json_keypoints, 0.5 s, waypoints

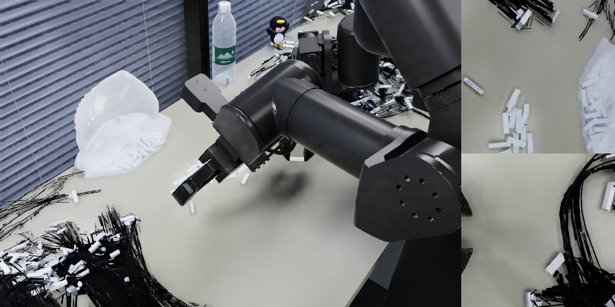R 168 -70 43, 1 0 -100, -82 -58 -1, 29. L 227 184 91, 54 3 -84, 1 -100 -3, 105. Camera -246 665 707, 49 -60 -63, -77 -63 0
{"right": {"points": [166.6, -69.9, 162.5, 187.9, -55.4, 42.8, 147.7, -84.0, 42.3]}, "left": {"points": [161.6, 180.5, 191.3, 227.7, 121.7, 88.9, 226.1, 246.8, 92.4]}}

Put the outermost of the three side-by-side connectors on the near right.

{"right": {"points": [124.1, -68.7, 132.9, 131.3, -60.8, 13.0, 117.2, -74.9, 12.8]}, "left": {"points": [168.7, 121.6, 212.3, 207.2, 65.5, 95.3, 185.4, 188.8, 96.0]}}
